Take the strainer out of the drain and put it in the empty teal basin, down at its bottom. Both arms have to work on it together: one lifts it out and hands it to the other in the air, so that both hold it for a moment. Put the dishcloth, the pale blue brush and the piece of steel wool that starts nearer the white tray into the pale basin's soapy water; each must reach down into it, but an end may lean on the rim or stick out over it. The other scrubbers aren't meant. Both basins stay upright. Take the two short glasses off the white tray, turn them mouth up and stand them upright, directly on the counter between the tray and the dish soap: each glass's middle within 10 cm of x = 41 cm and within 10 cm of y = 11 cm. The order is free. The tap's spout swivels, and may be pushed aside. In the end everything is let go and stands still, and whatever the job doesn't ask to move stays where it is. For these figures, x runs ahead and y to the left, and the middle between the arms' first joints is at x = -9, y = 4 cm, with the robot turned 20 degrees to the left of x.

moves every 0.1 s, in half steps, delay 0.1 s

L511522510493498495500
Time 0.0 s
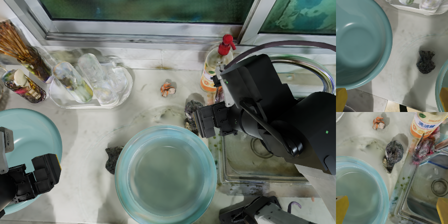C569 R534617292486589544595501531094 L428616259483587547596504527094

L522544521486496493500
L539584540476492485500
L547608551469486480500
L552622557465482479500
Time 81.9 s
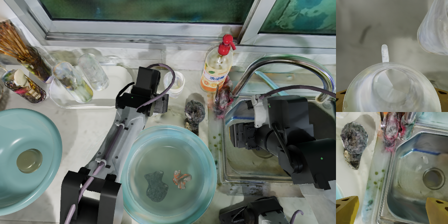C569 R559645291492588547599501514071 L487676327505587549599502487069

hold
hold
R523514496500496500500 L500502500498500499525
R543528492500492500500 L500502500498500499525
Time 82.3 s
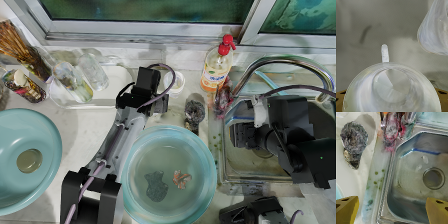C569 R559645291493588547599501514071 L487676327505587549599502487074

R578554484497484501495 L500478489500500500515
R595578473495472502495 L499454480
R603592469494460504495 L495416454
R595592473498450506500 L493376436
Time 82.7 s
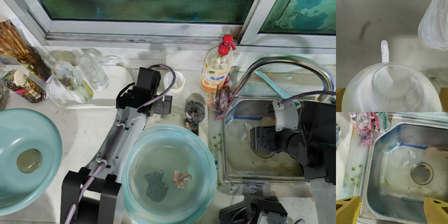C569 R577651289496589546599499511066 L487676324504589546599502487093

R590592481500444506500 L484342420511500498500
R589590490504442506500 L474342408512498496500
R592586505506440506500 L438376405510494497500
R594580517507442505500 L407406411507490498500
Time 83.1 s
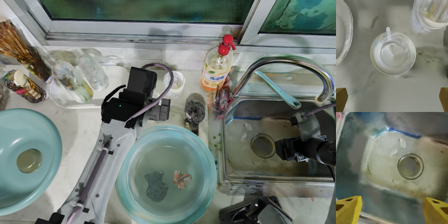C569 R595664286488591540597503524065 L485657314505587549599502486093

R602564541510442502495 L379430418504486499500
R611554559513444498495 L363440425504486499500
R597546586511448498500 L369444427507490498500
R580540601510452502500 L380444427507494498500
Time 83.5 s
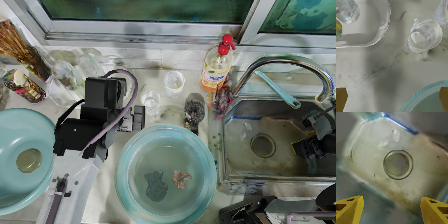C569 R614677290475591532588507548060 L468644302500585553600503496093

R544518618508462503500 L399450432505496498500
R513504630508470503500 L414456439505500498500
R486492622505478504500 L434466448503502497500
R478488609502488505500 L444470454503504497500
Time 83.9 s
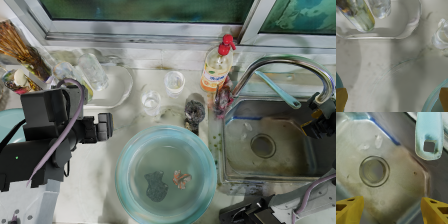C569 R626682311470591528574504567060 L446635292494583555600503505093

R478492584501496509500 L464474464503504497500
R481498570499500508500 L476472472505504498500
R485502548498502510500 L490472480507506498500
R485506535498504510500 L497474484507506498500
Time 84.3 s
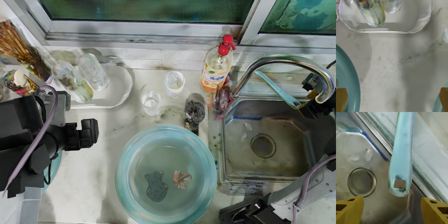C569 R625679326469591527568502573060 L439634288494584554600503506093

R487508519497504509500 L501476485507504498500
R487510508497506509500 L502478488505504498500
R488512504498504510500 L500478487505504498500
R489512502498504510500 L502482490
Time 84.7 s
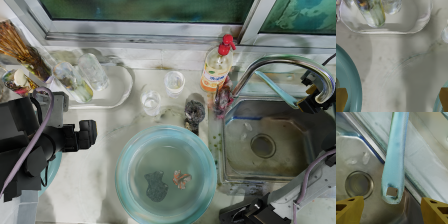C569 R624678329469591526568502573060 L439633287495583555600503505093

R489512502498504510500 L501486496
R489512502498504510500 L503492499
R489510500499504508500
R491504501500502506500
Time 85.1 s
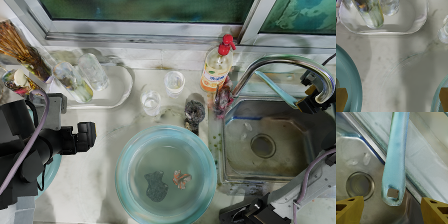C569 R624679329467591526569504572060 L439631286497582557600502503093

R492502499 L497496501
R494502500 L497496501
R496504499
R497504497
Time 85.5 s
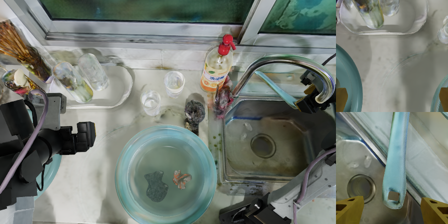C569 R623679330466590527569505572060 L439631286497582557600502503093

R497504497
R497504497
R499504497
R499504497
R499504497
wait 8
R488512515497504497500
R476524530492506493500
R477534528492508493500
